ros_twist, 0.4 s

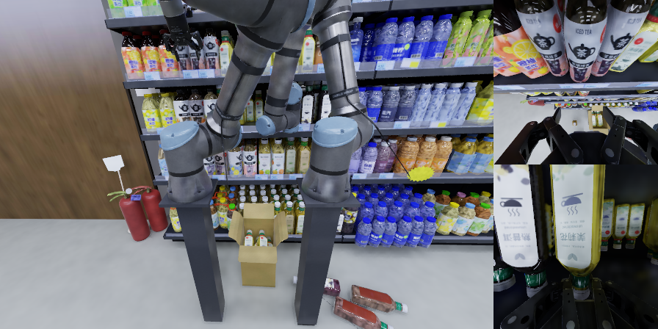R 530 -184 168, 99 -14 -1, 14 99 0, 31. L 376 287 310, 49 -1 -87, -1 -100 0, 88. Camera -561 -11 256, 90 6 -43, 5 -100 -4

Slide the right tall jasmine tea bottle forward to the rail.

right_twist: {linear: {x: 0.001, y: 0.001, z: 0.001}, angular: {x: 0.01, y: 0.00, z: 0.00}}
right_gripper: {position: 0.052}
left_twist: {linear: {x: 0.000, y: 0.000, z: 0.000}, angular: {x: 0.00, y: 0.00, z: 0.00}}
left_gripper: {position: 0.088}
